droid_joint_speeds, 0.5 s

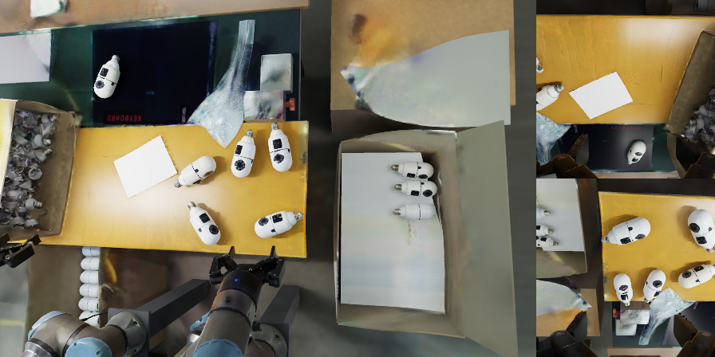R joints 45 -126 111 -95 -70 -41, 376 -302 415, 47 3 -88, -3 100 2, 88. L joints 72 -126 113 -104 -82 -16, 377 307 409, 46 0 -89, -1 100 0, 88. Camera 487 -483 1192, 6 19 -98, 2 -98 -19

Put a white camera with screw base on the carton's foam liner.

[0.05, 0.12, 0.06, -0.09, -0.05, -0.35, 0.00, 0.00, 0.00, 0.00, 0.00, 0.00, 0.00, 0.00]
